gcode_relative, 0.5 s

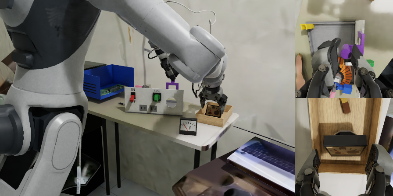R 453 -360 55, 45 9 -89, 18 -98 -1, 80. L 424 -176 170, 20 -37 -91, -89 -46 0, 16. Camera -517 -756 445, 75 58 -32, 61 -79 0

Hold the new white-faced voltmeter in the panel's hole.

T1 G91 G1 X-56.9 Y7.8 Z37.4 A1.7 B-6.5 C2.6 S84.8
T2 G91 G1 X0.0 Y0.0 Z0.0 A0.0 B0.0 C0.0 S0.0
